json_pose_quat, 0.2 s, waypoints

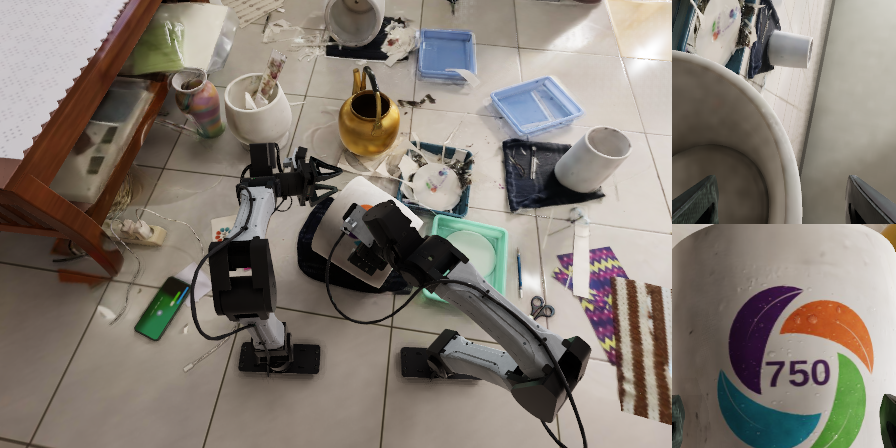R 238 -10 246, 61 31 -73, 74 -56 38, 98. L 388 75 236, 29 -93 -24, 17 -19 97, 63. Camera -129 41 971, 47 3 -88, 3 -100 -2
{"right": {"position": [0.238, -0.010, 0.246], "rotation": [0.024, 0.803, 0.469, 0.366], "gripper": 0.098}, "left": {"position": [0.388, 0.075, 0.236], "rotation": [0.615, 0.770, 0.158, 0.060], "gripper": 0.063}}

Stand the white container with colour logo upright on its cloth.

{"right": {"position": [0.239, -0.010, 0.244]}, "left": {"position": [0.385, 0.079, 0.237], "rotation": [0.616, 0.772, 0.149, 0.054], "gripper": 0.062}}
